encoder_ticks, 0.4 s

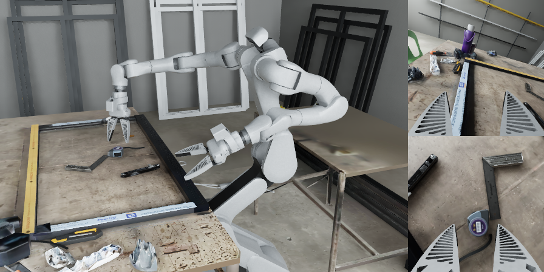R joints -2 -55 -70 -77 6 -47 76, 454 -338 88, 9 18 -98, 87 -49 0, 88. L joints 142 -17 -9 -168 -17 32 -11, 213 256 187, 92 -1 -39, 12 -94 30, 119. Base. Camera 399 1692 832, -17 -92 -34, -98 18 0
2027,1420,1256,1173,2114,1510,2914,88,3662,1857,1942,138,1855,2411,1927,119,0,0,2048

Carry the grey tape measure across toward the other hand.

2095,1443,1152,1212,2164,1537,2889,90,3662,1857,1942,138,1855,2411,1927,119,0,0,2048
